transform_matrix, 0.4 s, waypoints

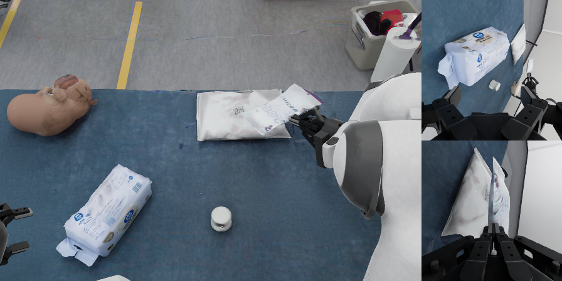R 584 -193 147, 65 63 -43, 37 24 90, 1. L 228 430 195, 50 -70 -51, 51 -23 83, 85. Camera -107 14 1068, 56 2 -83, 4 -100 0
right matrix: -0.667 0.369 0.648 0.584 0.741 0.236 0.628 -0.193 0.079 0.899 -0.431 0.147; gripper: 0.001
left matrix: 0.696 0.512 0.503 0.228 0.676 -0.232 -0.699 0.430 -0.242 0.827 -0.508 0.195; gripper: 0.085

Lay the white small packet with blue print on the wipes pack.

right matrix: -0.746 0.294 0.597 0.551 0.662 0.244 0.708 -0.135 0.063 0.924 -0.377 0.156; gripper: 0.000
left matrix: 0.695 0.530 0.486 0.218 0.666 -0.221 -0.712 0.429 -0.270 0.819 -0.506 0.222
